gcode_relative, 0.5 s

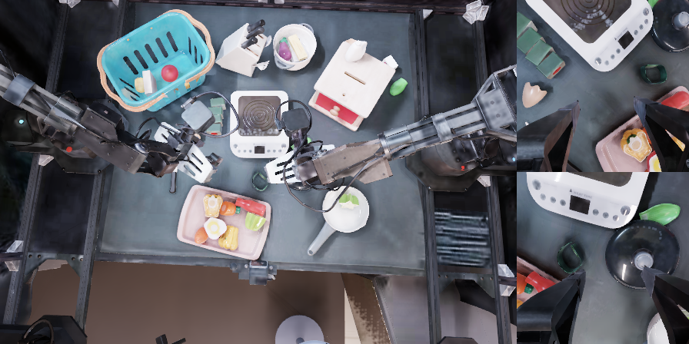R -72 -58 106, 25 19 -95, 34 -94 -9, 55. L -55 126 129, 31 -43 -85, -64 -75 15, 55. Camera -243 5 866, 19 1 -98, 5 -100 0

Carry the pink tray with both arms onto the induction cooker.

T1 G91 G1 X-52.1 Y15.3 Z4.2 A-1.5 B3.9 C-8.4 S47.3
T2 G91 G1 X-44.9 Y23.3 Z-0.6 A3.9 B3.1 C7.1 S47.3
